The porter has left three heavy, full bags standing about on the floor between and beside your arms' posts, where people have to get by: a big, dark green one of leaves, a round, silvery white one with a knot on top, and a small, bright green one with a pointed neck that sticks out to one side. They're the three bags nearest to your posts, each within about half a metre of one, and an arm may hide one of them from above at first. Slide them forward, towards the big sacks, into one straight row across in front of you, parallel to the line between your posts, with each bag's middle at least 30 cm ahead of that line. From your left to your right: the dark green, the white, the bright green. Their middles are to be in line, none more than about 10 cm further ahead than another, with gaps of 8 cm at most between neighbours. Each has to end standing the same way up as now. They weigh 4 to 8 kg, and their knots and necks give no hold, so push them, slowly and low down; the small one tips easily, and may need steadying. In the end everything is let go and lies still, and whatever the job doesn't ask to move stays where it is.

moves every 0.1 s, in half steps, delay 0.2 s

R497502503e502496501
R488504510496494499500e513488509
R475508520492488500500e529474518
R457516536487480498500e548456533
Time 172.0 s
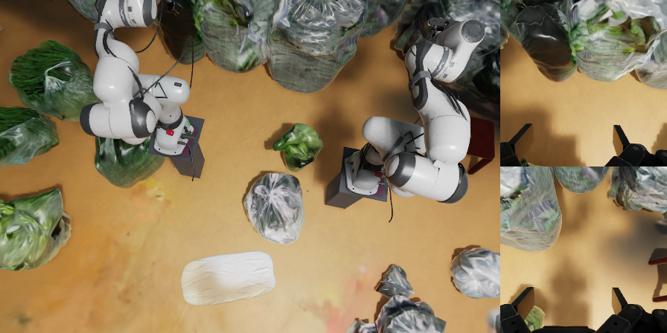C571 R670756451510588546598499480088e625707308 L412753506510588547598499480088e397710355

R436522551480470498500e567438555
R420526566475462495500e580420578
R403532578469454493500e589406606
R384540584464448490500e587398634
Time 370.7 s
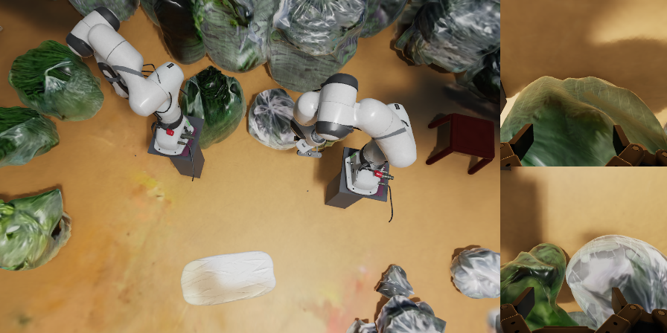C571 R578883414504594534401500513088e569719371 L363904494555584499506497600088e347738467

L487450485495496504500
L490472488494496502500
L487482491494496502500
L482484497496496501500
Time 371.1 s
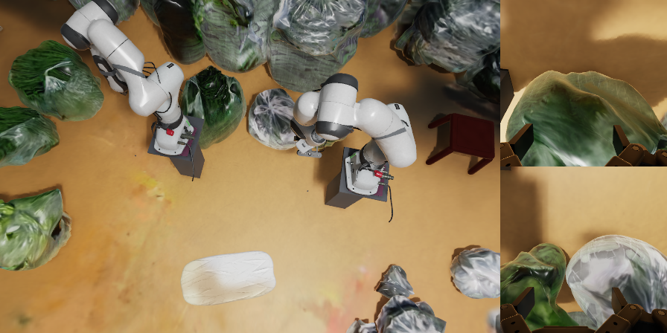C571 R578883414504594534401500513088e569719371 L363894492553585499506497600088e350727465

L483484499
L488486502
L492490502
L499496502
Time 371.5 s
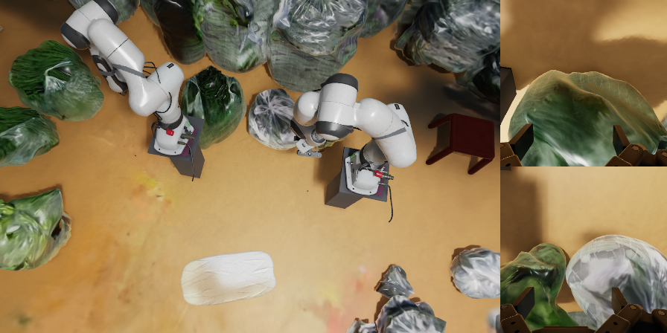C571 R578883414504594534401500513088e569719371 L361893491553585499504499600088e350726465

hold
L504504499
L501504498
L499504498
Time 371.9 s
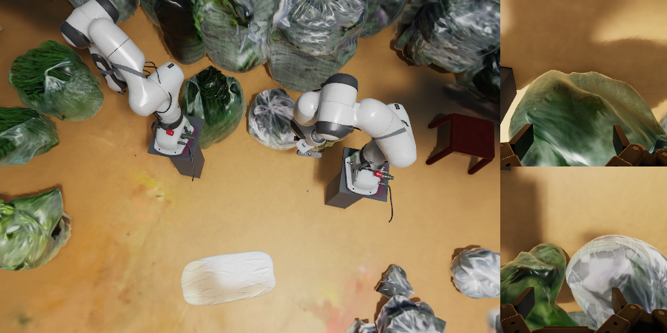C571 R578883414504594534401500513088e569719371 L361892492553585498504499600088e351725465

L499504498
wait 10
L497502503
L497502503
L497502503
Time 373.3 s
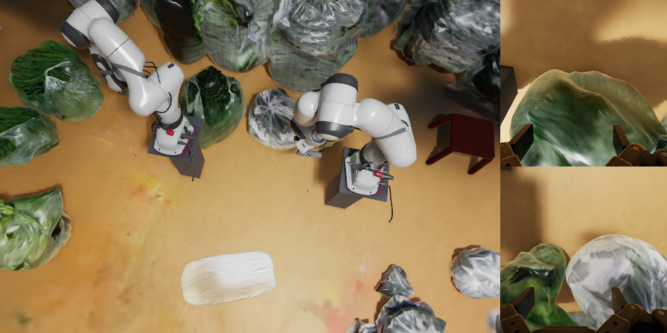C571 R578883414504594534401500513088e569719371 L361892491553585498504500600088e351725465

L497502503
L497502503
L497502505
L497502505
L499502504
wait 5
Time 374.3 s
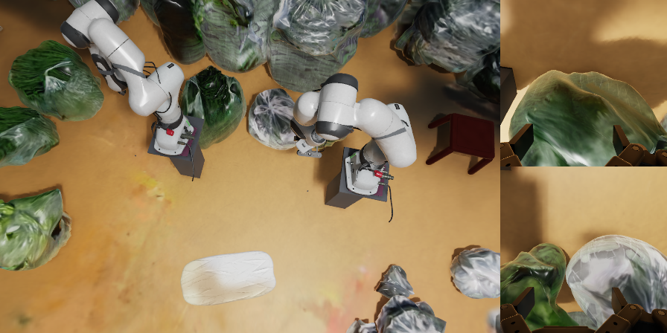C571 R578883414504594534401500513088e569719371 L361893492553585498504499600088e351725465

done
